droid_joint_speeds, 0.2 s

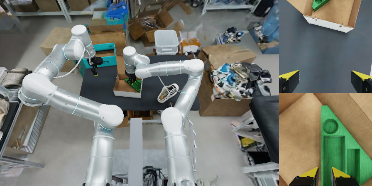R joints -21 33 6 114 -85 14 128, 741 73 81, 0 0 -100, 70 -72 0, 21. L joints 127 86 8 96 54 14 -11, 739 392 270, 0 0 -100, -99 -12 0, 85. Camera -117 -18 1266, 53 2 -85, 0 -100 -2

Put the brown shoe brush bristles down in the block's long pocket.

[0.01, 0.03, 0.14, 0.00, 0.07, -0.15, -0.02, 0.75, 0.00, 0.00, 0.00, 0.00, 0.00, 0.00, 0.00, 0.00]
